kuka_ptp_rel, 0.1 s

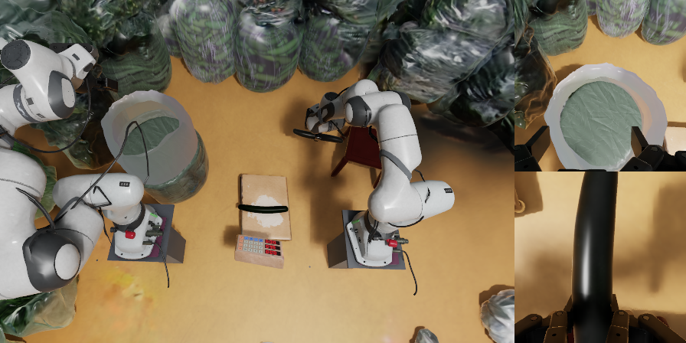R joints 12 69 0 -93 0 161 -68, 595 -347 278, -1 0 -100, 98 -18 -1, 39. L joints 5 -63 7 -161 1 126 7, 354 532 907, 50 -1 -87, 1 -100 2, 88. Camera -299 -1 1665, 43 0 -90, 3 -100 2

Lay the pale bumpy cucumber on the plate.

R: PTP_REL {A1 4.26, A2 0.80, A3 -0.12, A4 -0.78, A5 0.11, A6 1.74, A7 3.04}
R: GRIP(0.2)
